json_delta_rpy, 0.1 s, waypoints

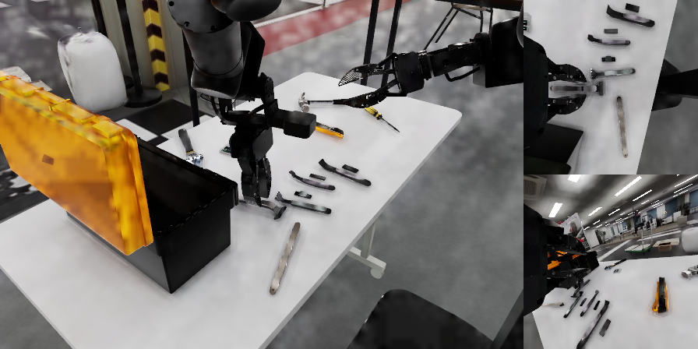R 323 -90 201, 77 53 -36, -45 5 -89, 33. L 377 151 34, -10 -2 -99, -22 98 0, 27. Camera -36 663 544, 51 -65 -57, -79 -62 0

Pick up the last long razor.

{"right": {"position": {"x": -0.2, "y": 0.3, "z": -0.6}, "rotation": {"roll": -0.3, "pitch": 0.1, "yaw": 0.0}, "grip": 0.32}, "left": {"position": {"x": -1.6, "y": -0.3, "z": -9.1}, "rotation": {"roll": 0.2, "pitch": -0.1, "yaw": 0.5}, "grip": 0.27}}
